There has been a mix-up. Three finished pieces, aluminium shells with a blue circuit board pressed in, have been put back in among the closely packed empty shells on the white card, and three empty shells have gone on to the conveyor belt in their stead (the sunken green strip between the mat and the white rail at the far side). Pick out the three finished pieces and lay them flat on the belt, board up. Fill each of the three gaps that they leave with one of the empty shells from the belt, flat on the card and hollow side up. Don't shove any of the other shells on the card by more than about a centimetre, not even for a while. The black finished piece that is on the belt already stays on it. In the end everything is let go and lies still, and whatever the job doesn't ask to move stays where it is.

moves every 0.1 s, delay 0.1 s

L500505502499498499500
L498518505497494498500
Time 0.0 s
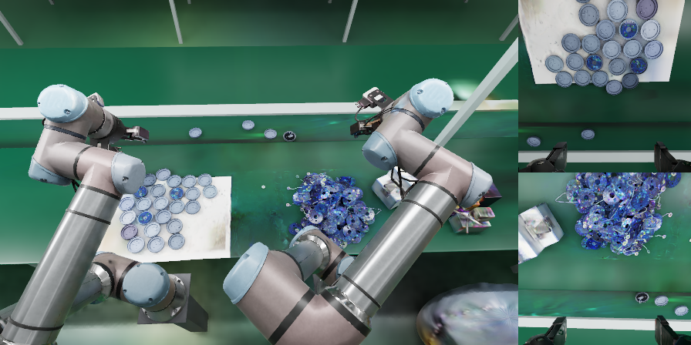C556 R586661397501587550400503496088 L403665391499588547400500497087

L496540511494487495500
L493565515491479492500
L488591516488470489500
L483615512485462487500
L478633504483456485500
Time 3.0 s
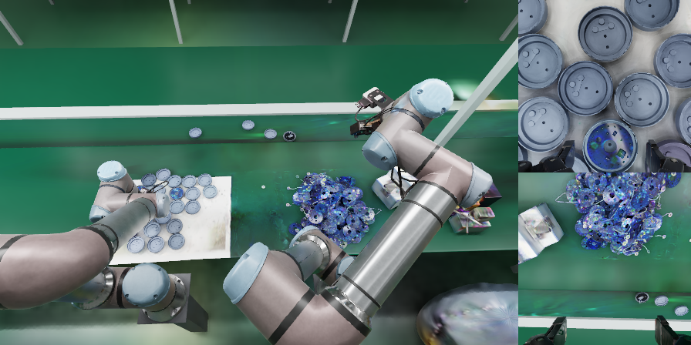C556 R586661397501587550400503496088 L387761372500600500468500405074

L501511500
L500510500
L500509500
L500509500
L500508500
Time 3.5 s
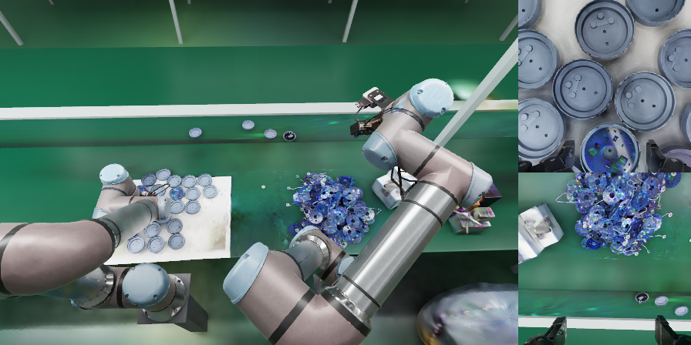C556 R586661397501587550400503496088 L387765372500600500467500405074

L500507500
L500506500
L500503500
hold
L500499500
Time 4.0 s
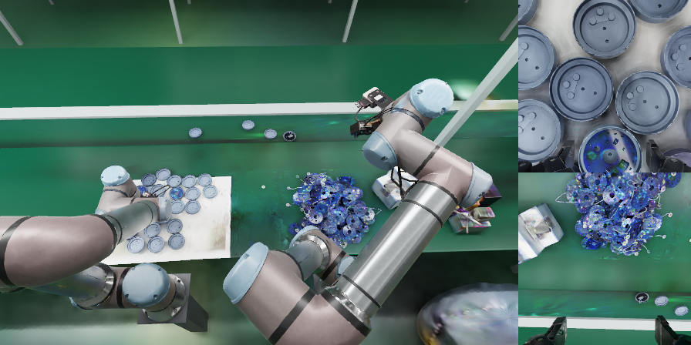C556 R586661397501587550400503496088 L387767372500600500467500405074

hold
L500498500500500500474
L500497500500500500474
L500496501500500500474
L500495501
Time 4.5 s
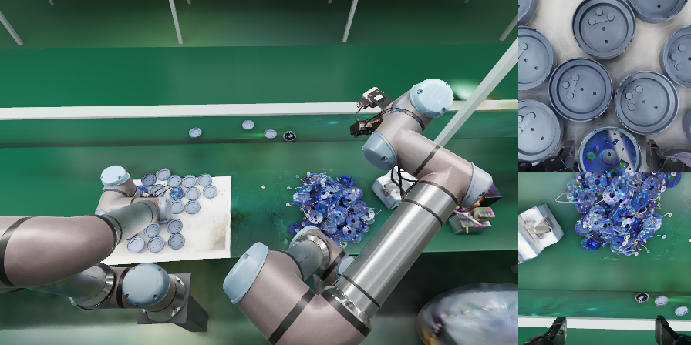C556 R586661397501587550400503496088 L387767372500600500467500405069

L500490501500500500485
L500485501500500500485
L500480501500500500485
L500477501
L500481501
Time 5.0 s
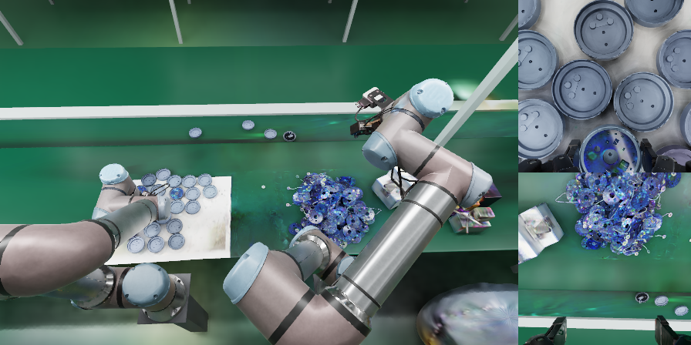C556 R586661397501587550400503496088 L387764372500600499467500405064

L500486501
L500491501
L500495501
L500497501
hold
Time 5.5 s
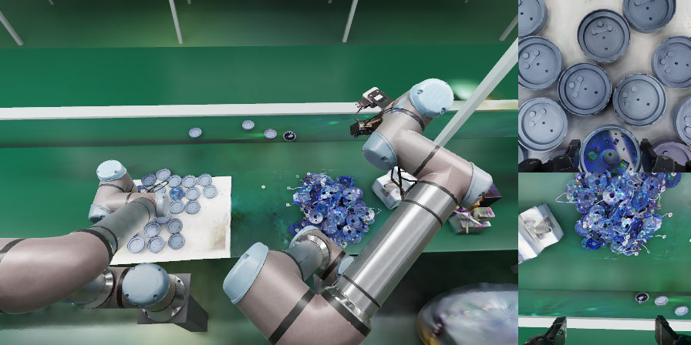C556 R586661397501587550400503496088 L387759372500600499467500405064

hold
hold
hold
hold
hold
hold
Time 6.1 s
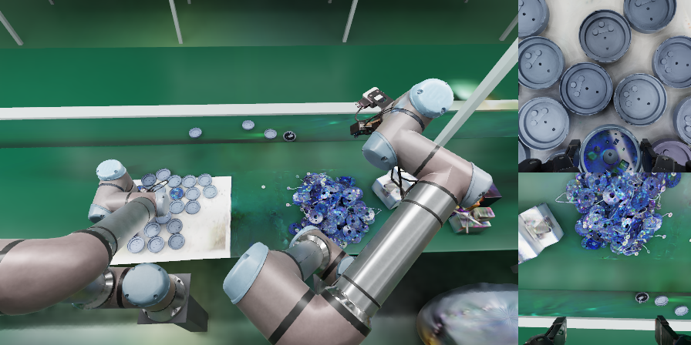C556 R586661397501587550400503496088 L387759372500600500467500405064

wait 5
L500499503
L500496513
L501491529
L502486549
L503481570
L504479589
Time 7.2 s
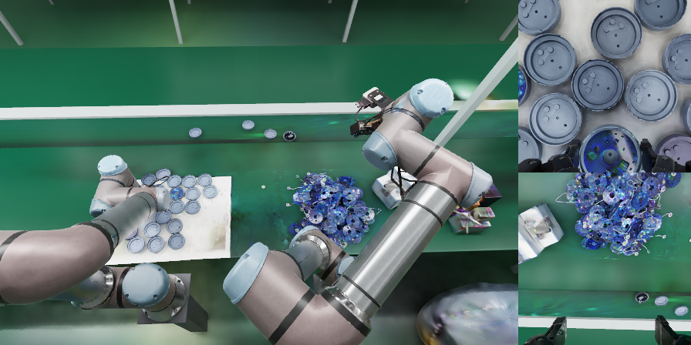C556 R586661397501587550400503496088 L388758378500600499468500405064

L505478607
L506480621
L508484632
L506489604
L508494608
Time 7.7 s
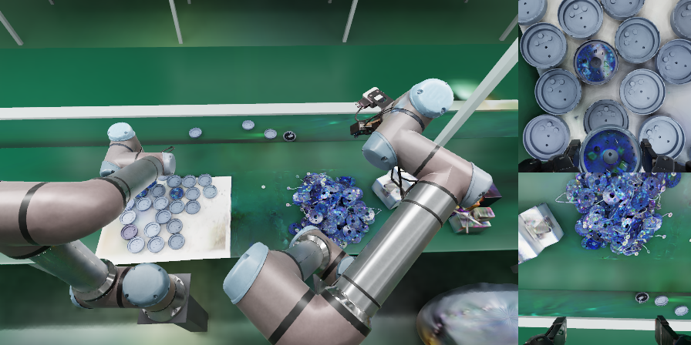C556 R586661397501587550400503496088 L389752409500600499468500405064

L509499613
L511504623
L512511631
L510511601
L511516599
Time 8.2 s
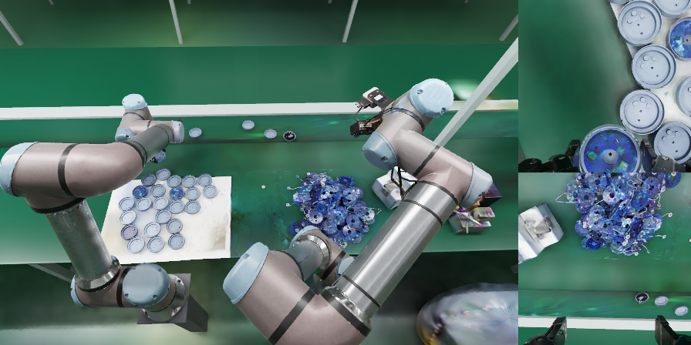C556 R586661397501587550400503496088 L391751444500600499468500405064

L511520595
L512525596
L513528593
L513530585
L512529572
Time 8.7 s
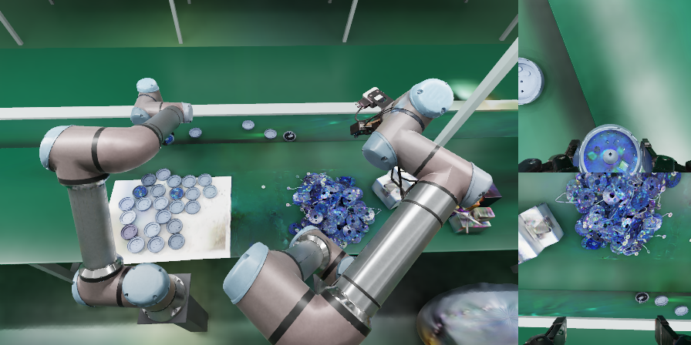C556 R586661397501587550400503496088 L394757473500600499468500405064

L510525557
L507519541
L505513526
L503508515
L502504508
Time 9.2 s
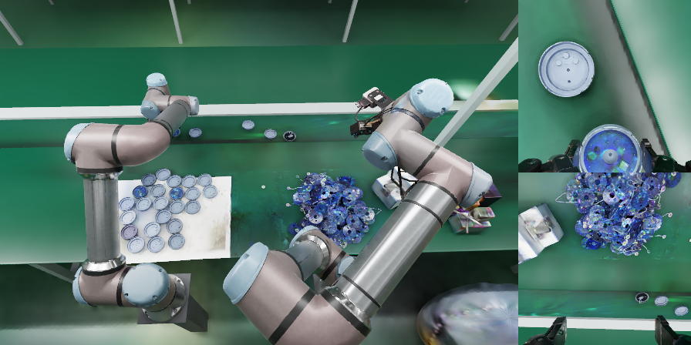C556 R586661397501587550400503496088 L396764489500600499467500405064

L501502504
L501501502
hold
hold
hold
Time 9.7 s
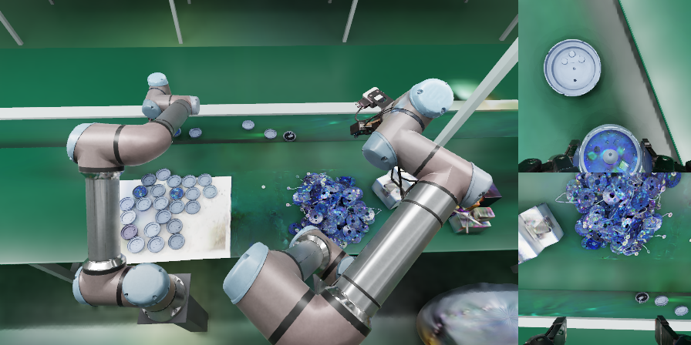C556 R586661397501587550400503496088 L397765490500600499467500405064

hold
L500504500
L500507500
L500508500
L500510500
L500511499
L499509499
L499509499
L499508499
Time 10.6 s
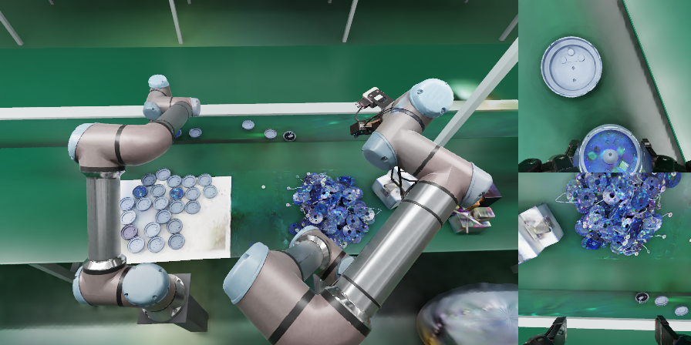C556 R586661397501587550400503496088 L397768491500600500467500405064

L499506499
L499503499
L499501499500500500514
L500500500500500500506
L500494500500500500506
